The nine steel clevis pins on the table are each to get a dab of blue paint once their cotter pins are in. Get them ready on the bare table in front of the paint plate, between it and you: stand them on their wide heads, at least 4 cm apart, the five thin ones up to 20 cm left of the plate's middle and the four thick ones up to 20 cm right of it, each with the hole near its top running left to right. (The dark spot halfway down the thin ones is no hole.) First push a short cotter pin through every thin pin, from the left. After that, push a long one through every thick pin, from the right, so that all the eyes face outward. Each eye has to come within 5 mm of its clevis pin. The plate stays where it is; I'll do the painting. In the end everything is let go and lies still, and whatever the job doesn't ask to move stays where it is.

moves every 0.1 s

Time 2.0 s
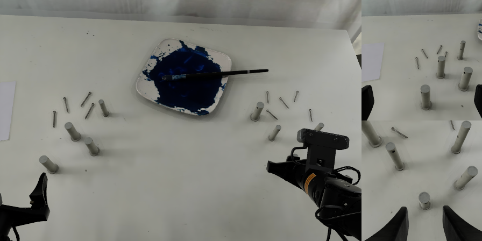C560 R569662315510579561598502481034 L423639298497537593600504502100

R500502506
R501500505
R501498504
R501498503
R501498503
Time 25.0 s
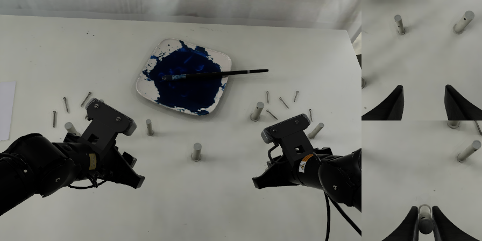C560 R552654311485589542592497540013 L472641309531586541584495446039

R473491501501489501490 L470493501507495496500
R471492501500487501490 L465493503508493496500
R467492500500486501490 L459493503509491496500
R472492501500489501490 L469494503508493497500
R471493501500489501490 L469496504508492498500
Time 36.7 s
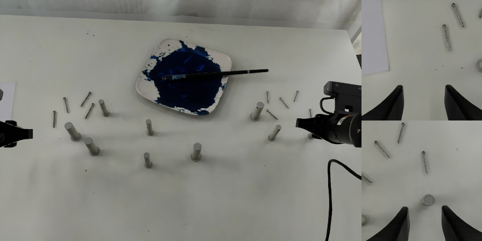C560 R588661337509587549598500482032 L406655329500588548600500501039

R505501503
R505501503
R504501503
R503501503
R502501502
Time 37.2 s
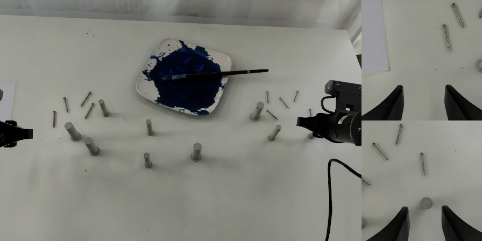C560 R589661338510587549598500481032 L406655329500588548600500501039

hold
hold
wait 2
R501506503
R501510505
R502512506
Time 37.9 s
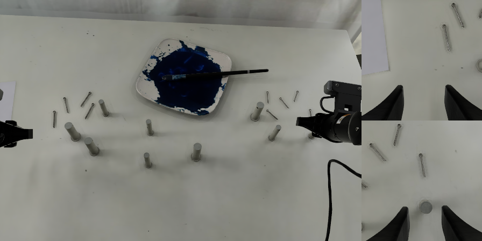C560 R589664339510587549598500481032 L406655329500588548600500501039

R501509504
R501508504
R501507504
R501508504
R501507504
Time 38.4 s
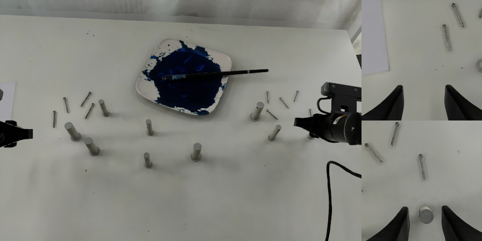C560 R590667341510587549598500481032 L406655329500588548600500501039

R501507505
R501505504
R500503502
hold
hold
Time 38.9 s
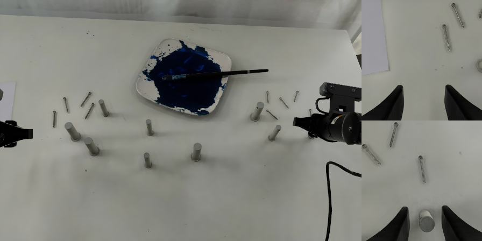C560 R590669342510587549598500481032 L406655329500588548600500501039

hold
hold
hold
R500500500500500500474
R500500500500500500474
R500500499499500500487
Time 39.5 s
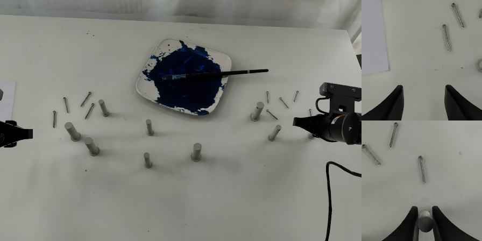C560 R590669342510587549598500481013 L406655329500588548600500501039

R500500499499500500494
R500500500500500500494
R500500499500500500494
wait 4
R494476500504498499490 L521487500504503501500
R489452500508497499490 L541474500508506502500
R481445499510495499490 L550477498506507501500
R475450499511493499490 L547488497503506500500
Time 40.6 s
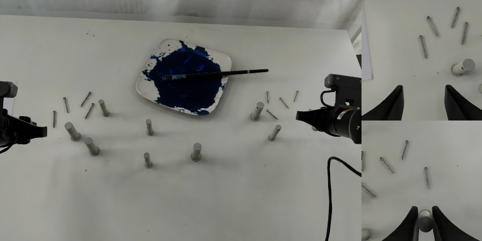C560 R587656342510582556599500484013 L417648329502584554600500495039

R472458498510492499490 L543497496500506500500
R478470498508494500490 L532500496500504500500
R475475496506493500490 L530506496498504500500
R470476494506492500490 L533511497496505500500
R464474493507490501490 L538515497494506500500
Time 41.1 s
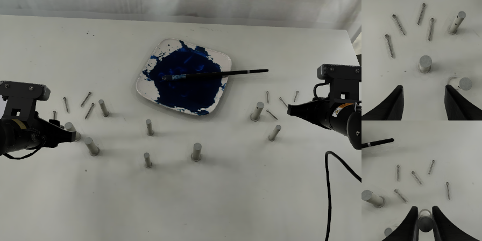C560 R576643342504575566600501494013 L433650328507586550599499487039

R472479495506492501490 L529514498495505500500
R470482495505492501490 L526518499494504501500
R465483494504490501490 L526524499492504502500
R460480493504489501490 L529530499490504503500
R469483495504491501490 L522523500493503503500
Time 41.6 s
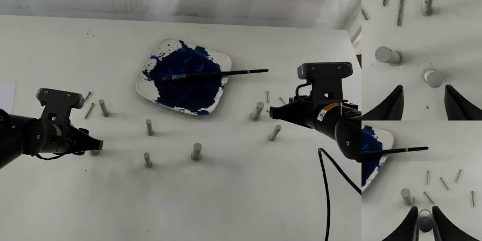C560 R563637340494571570600501508013 L444659326509592538598499481039

R467483496504491501490 L512512501497502502500
R463484496503490502490 L505504502
R456483496503488502490 L502501502
R466485497503490501490 L502500502
R465489496502490501490 L502500502
